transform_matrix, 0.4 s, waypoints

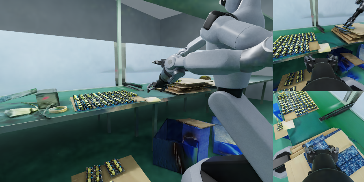R 609 -134 113, 21 35 -91, 87 -50 1, 90. L 297 321 90, 78 -23 -58, -27 -96 1, 90. Camera -366 862 259, 84 -51 -19, -52 -85 0
right matrix: 0.448 0.869 0.212 0.609 0.794 -0.495 0.352 -0.134 0.411 0.011 -0.912 0.113; gripper: 0.090
left matrix: 0.562 -0.274 0.781 0.297 -0.153 -0.962 -0.227 0.321 0.813 0.008 -0.582 0.090; gripper: 0.090

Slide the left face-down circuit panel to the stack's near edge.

right matrix: 0.486 0.846 0.218 0.549 0.775 -0.533 0.340 -0.144 0.405 0.004 -0.915 0.112
